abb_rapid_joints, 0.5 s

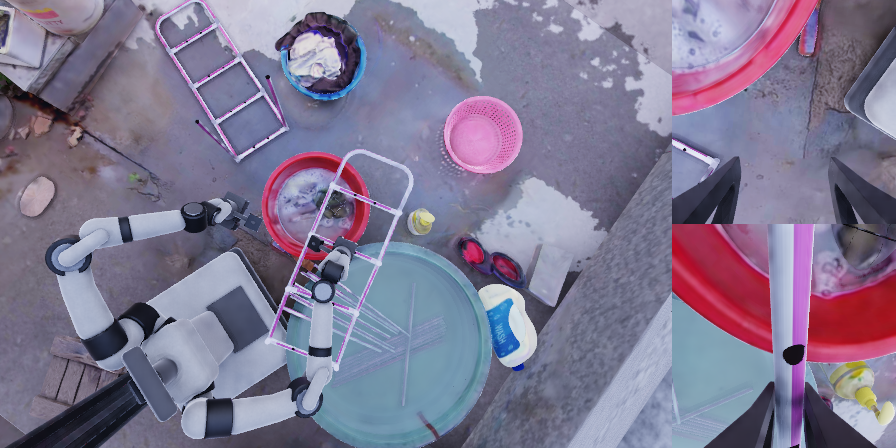R joints -65 23 -59 -90 -25 20 -76, 549 -1 362, 25 8 -97, 81 54 25, 16. L joints -119 69 -116 -107 55 37 -46, 330 274 392, 11 -17 -98, -86 -51 0, 53. Camera 523 29 1664, 3 4 -100, 83 -55 1
T_ROB_R: MoveAbsJ [-65.2,23.5,-59.1,-90.2,-25.0,20.3,-75.7], vmax, fine, tool0;
T_ROB_R: g_MoveTo 16.1;
T_ROB_L: MoveAbsJ [-118.6,68.7,-116.1,-106.5,54.8,36.8,-45.5], vmax, fine, tool0;
T_ROB_L: g_MoveTo 52.6;

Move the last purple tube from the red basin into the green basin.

T_ROB_R: MoveAbsJ [-64.8,-4.8,-58.0,-67.0,-33.3,19.8,-77.3], vmax, fine, tool0;
T_ROB_R: g_MoveTo 0.0;
T_ROB_L: MoveAbsJ [-116.8,70.7,-113.4,-107.5,52.9,37.9,-46.1], vmax, fine, tool0;
T_ROB_L: g_MoveTo 54.0;
